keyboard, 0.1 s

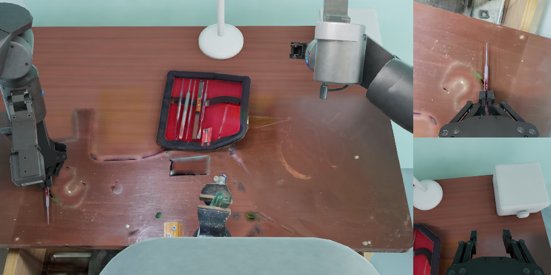R 160 725 628, 6 74 67, 100 1 -9, 39. L -300 837 445, -2 95 -32, -98 -8 -20, 3. Camera 857, -3 84 53, 100 3 0

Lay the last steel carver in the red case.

L> d7 r4 w5 i1 q4 x3
